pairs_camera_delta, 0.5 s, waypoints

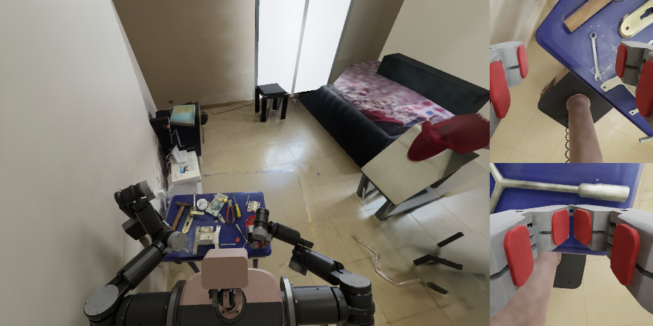R 85 498 1192, 2 67 74, 99 -10 6, 13. L -457 410 1076, 4 66 75, 74 -53 42, 106. Camera 1225, -3 -67 -74

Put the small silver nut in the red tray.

R: position x=-4 y=-30 z=-13 grip=-1 | L: position x=-1 y=-1 z=+0 rotation rx=+0.2 ry=-0.1 rz=+0.0
